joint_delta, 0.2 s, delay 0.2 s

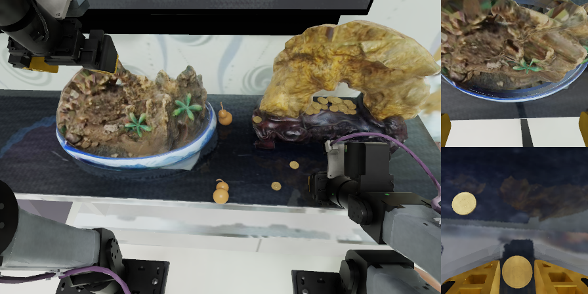R joints 3 51 10 -8 -1 -1, 234 -214 22, 65 6 -75, 8 -100 -1, 22. L joints 12 78 99 -84 6 12, 278 273 298, 45 -1 -89, -2 -100 0, 93. Camera -84 -4 546, 62 6 -78, 7 -100 -3

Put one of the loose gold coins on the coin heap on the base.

R444413596490483481494
